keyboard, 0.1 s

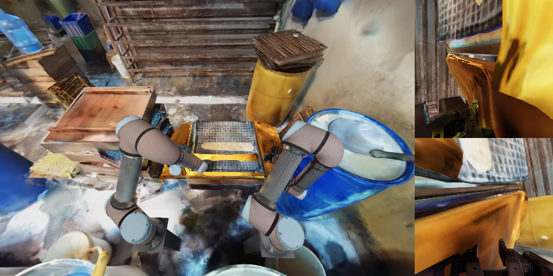R 478 1038 685, 11 60 79, 25 -79 56, 36. L -254 1041 698, -13 55 82, 6 83 -55, 36. Camera 1724, -2 78 62, 100 2 0

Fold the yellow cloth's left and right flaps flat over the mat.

R> a1 r6 q2 l4 x1 L> d1 r6 e2 j3
